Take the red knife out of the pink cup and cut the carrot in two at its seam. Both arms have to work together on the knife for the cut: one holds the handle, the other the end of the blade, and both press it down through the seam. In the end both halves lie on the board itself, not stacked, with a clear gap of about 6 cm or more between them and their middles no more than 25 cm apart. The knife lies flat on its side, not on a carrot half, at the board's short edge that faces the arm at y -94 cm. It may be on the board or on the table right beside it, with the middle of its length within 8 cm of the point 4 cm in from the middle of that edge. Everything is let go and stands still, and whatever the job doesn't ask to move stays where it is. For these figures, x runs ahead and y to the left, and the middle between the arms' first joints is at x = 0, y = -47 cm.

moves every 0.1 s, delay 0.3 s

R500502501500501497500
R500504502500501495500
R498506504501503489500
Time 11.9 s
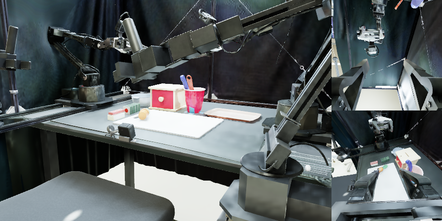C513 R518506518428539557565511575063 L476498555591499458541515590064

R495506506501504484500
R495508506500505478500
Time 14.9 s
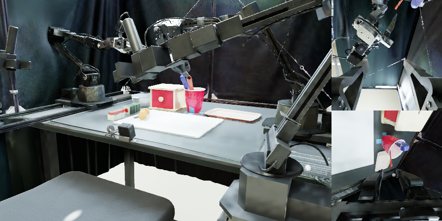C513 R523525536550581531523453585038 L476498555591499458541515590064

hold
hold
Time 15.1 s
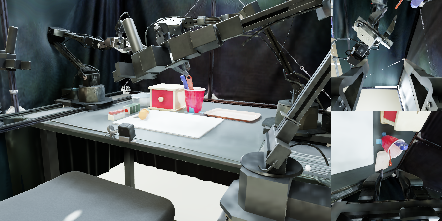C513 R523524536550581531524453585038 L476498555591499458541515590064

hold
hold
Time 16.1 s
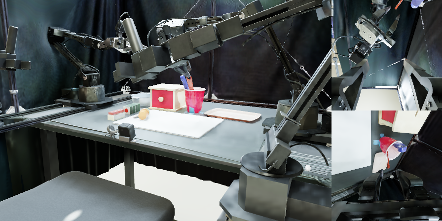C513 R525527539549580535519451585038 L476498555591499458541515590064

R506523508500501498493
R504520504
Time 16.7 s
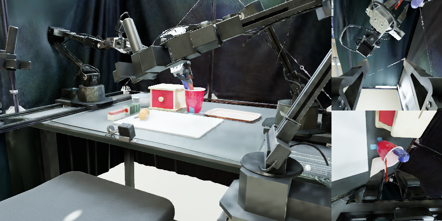C513 R527535545547580537518450585028 L476498555591499458541515590064

R503510498499501497500
R502510499
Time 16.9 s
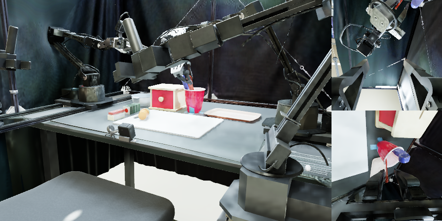C513 R527535545547580537518450585028 L476498555591499458541515590064

R502507499
R502505499
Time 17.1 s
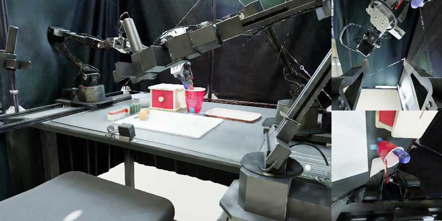C513 R527536545547580537518450585028 L476498555591499458541515590064

R501502499
hold
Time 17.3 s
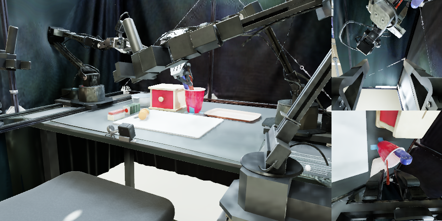C513 R528537545548580536518450585028 L476498555591499458541515590064

hold
hold
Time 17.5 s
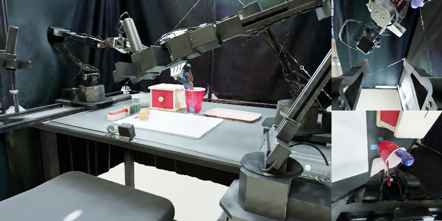C513 R528538545549579536517451585028 L476498555591499458541515590064

R500500500500500500471
R500500500500500500471
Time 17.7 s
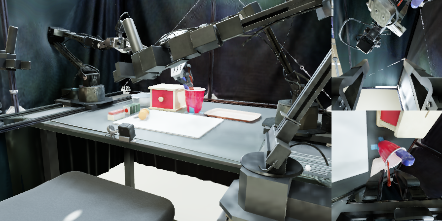C513 R528538545549579536517451585028 L476498555591499458541515590064

R500500500500500500484
hold
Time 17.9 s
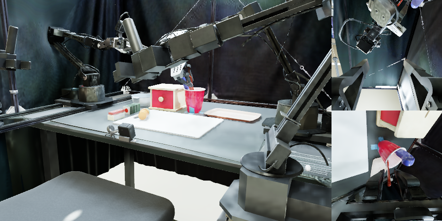C513 R528538545549579536517451585022 L476498555591499458541515590064

hold
hold
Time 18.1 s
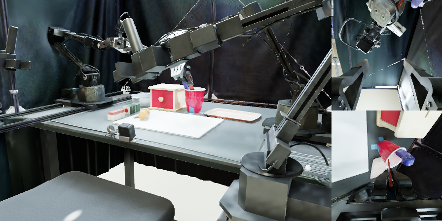C513 R528538545549579536517451585004 L476498555591499458541515590064

R499498502498500499496
R498496503497500499496
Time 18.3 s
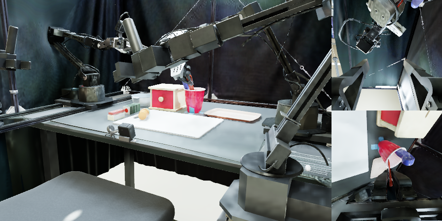C513 R528538545549579536517451585004 L476498555591499458541515590064

R495486507493500497496
R492478510489499497496
R494462504492499500496
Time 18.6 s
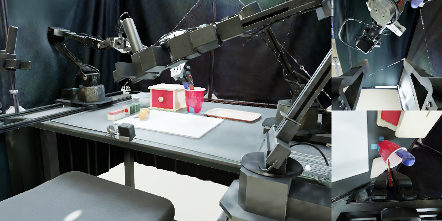C513 R528538545550579535517451586004 L476498555591499458541515590064

R497450497497498504496
R499441484502497508496
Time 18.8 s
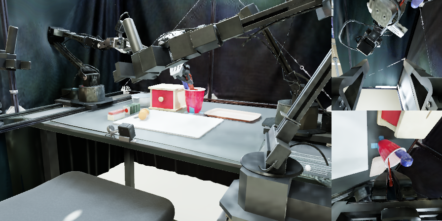C513 R527536546552579532515455588004 L476498555591499458541515590064

R501431475506496512496
R500431463509495515496
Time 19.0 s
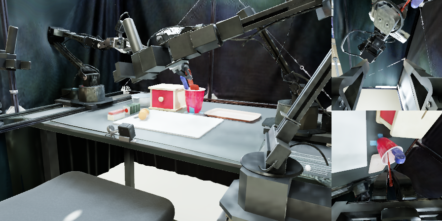C513 R527531547553580528515459590004 L476498555591499458541515590064

R501438455511494514496
R492469457508491525496 L499505497500500501500
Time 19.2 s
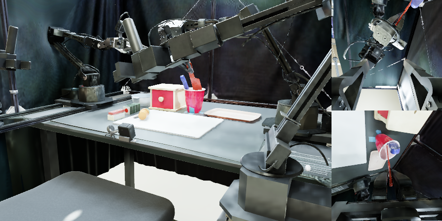C513 R528522545550581529516458590004 L476498555591499458541515590064

R483497462504488535496 L499509495500501502500
R476517473502487539496 L496523486500503505500
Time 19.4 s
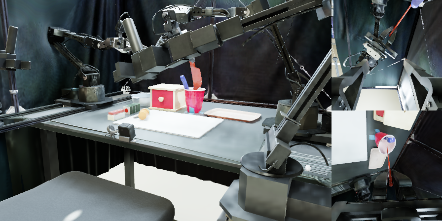C513 R529511539543583535518455587004 L476498555591499458541515590064

R473526478502488537496 L494533481500504507500
R471532481502489534496 L490543473500504510500
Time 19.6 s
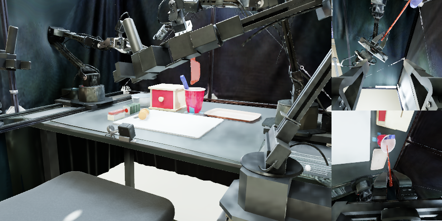C513 R527506532529587541520453586004 L476499556591500459541515590064

R469534482502489534496 L487548470501503513500
R468536484502489534496 L482551468503501516500
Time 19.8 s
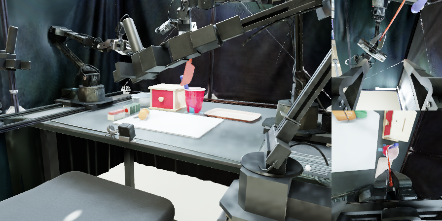C513 R524510529506590544525456586004 L476503553590502457542515589064

R468536485501489534496 L479551469504499518500
R469536488500489533496 L474550470507496519500
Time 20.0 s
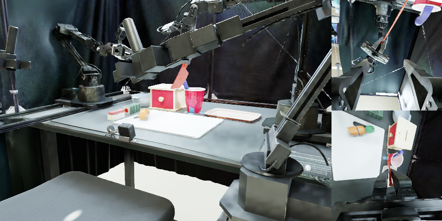C513 R520516527486588545529460587004 L474510549589507455543517588064

R471534492499489532496 L471548470510494520500
R473532495497488531496 L467542469512491520500
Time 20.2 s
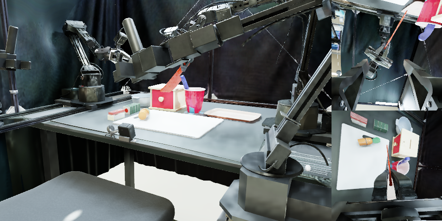C513 R514523524466582545531465588004 L471518543588516454542520588064

R474533496495486529496 L464539469513489521500
R475532497493485528496 L463535471514486520500
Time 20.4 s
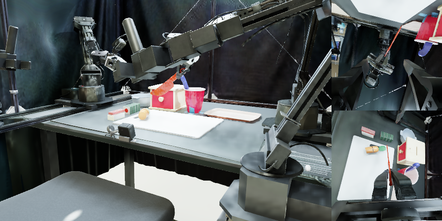C513 R509529522447574542532471590004 L467528538586529458538520590064

R477531496491483526496 L463533473515485520500
R481527497491483524496 L480525479513487516490
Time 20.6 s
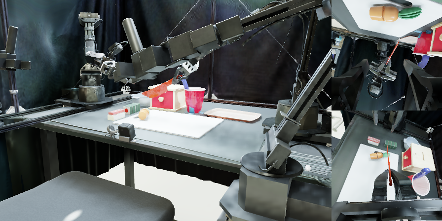C513 R504535522432563537530478593004 L461536532584543466530516594064

R484524498490485522496 L496519483509489513490
R489518499492489516496 L517512489504493507494
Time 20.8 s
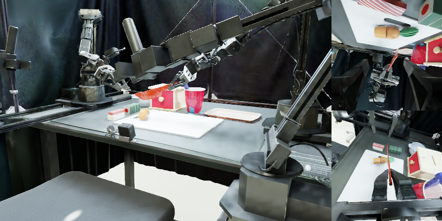C513 R500540522419552528524486596004 L455542528580556478520510597064

R492510499494492511496 L529507493501497503500
R494502501497496507496 L531503494
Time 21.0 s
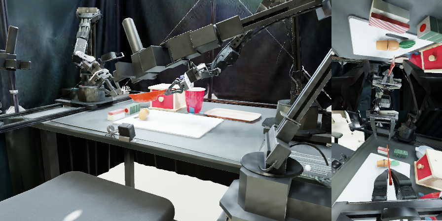C513 R496545522411542517516494599004 L451547524575565489512503599057

R495498501499499504496 L529501494
R496497502 L521499494
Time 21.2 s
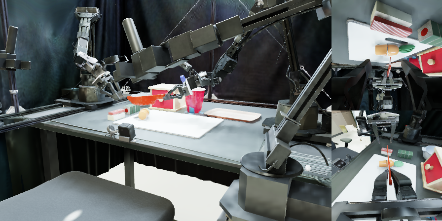C513 R495549521407535509509500600004 L454550523573568495507500600054

R496496502 L515497494
R496497502 L508496494
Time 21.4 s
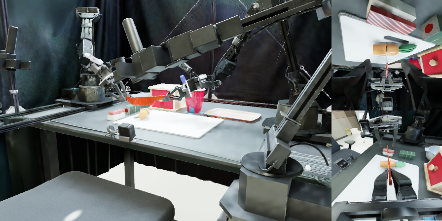C513 R495550521406533506507502600004 L459551523572569496506500600054

R496497502 L504496494
R497497501 L502495495
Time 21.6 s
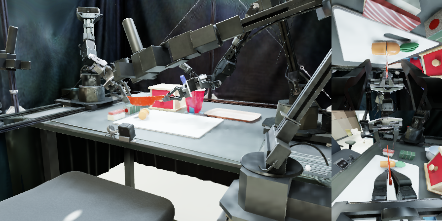C513 R495550521406532506507502600004 L463552523572569496506500600054

R498498501 L501495495
L502495495
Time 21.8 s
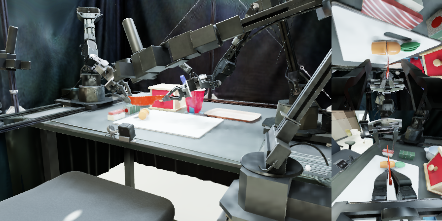C513 R494549521405532506507502600004 L464552523572569496506500600054

L502495495
L501495497
